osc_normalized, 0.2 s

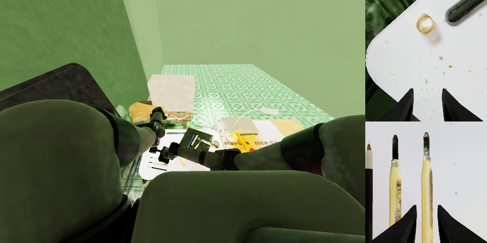R 376 205 18, 9 45 -89, 98 -18 0, 23. L 578 258 75, 1 0 -100, -60 -80 0, 31. Base. Camera 64 58 726, 69 0 -72, 0 -100 0

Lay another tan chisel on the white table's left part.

[-0.001, 0.018, 0.008, 0.011, 0.003, 0.003, 0.46, 0.000, 0.000, 0.000, 0.000, 0.000, 0.000, 0.32, 0.000, 0.000, 0.000]
